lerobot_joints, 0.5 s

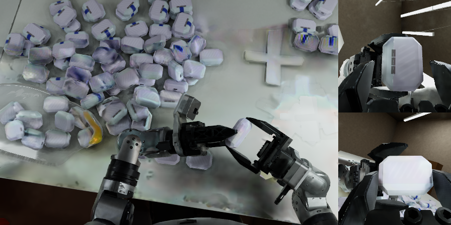R joints 10 -37 13 7 43 -61 53, 194 -124 181, 51 79 35, 71 -61 35, 58. L joints -29 -2 -12 21 -77 71 -40, 196 -114 179, -5 -89 45, -5 45 89, 63. Camera 83 15 732, 28 -2 -96, -8 -100 0
{"right_j1.pos": 10.2, "right_j2.pos": -36.7, "right_j3.pos": 13.3, "right_j4.pos": 7.1, "right_j5.pos": 42.7, "right_j6.pos": -61.0, "right_j7.pos": 52.6, "right_grip.pos": 71, "left_j1.pos": -28.7, "left_j2.pos": -1.9, "left_j3.pos": -11.9, "left_j4.pos": 20.8, "left_j5.pos": -77.2, "left_j6.pos": 70.7, "left_j7.pos": -39.6, "left_grip.pos": 77}

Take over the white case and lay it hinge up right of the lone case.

{"right_j1.pos": 10.2, "right_j2.pos": -36.7, "right_j3.pos": 13.3, "right_j4.pos": 7.1, "right_j5.pos": 42.7, "right_j6.pos": -61.0, "right_j7.pos": 52.6, "right_grip.pos": 22, "left_j1.pos": -28.7, "left_j2.pos": -2.2, "left_j3.pos": -11.6, "left_j4.pos": 20.4, "left_j5.pos": -77.6, "left_j6.pos": 70.7, "left_j7.pos": -38.8, "left_grip.pos": 78}
